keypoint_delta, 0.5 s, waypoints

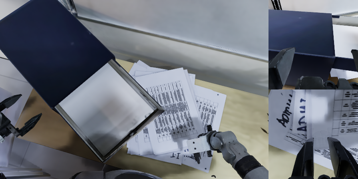R 251 897 89, -16 98 10, -22 -14 97, 19. L -302 642 160, 64 26 72, 75 -1 -66, 81. Camera 957, 0 95 31, 100 0 0

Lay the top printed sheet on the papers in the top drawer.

R496537514504496475505506467 L500500500503500497497500503
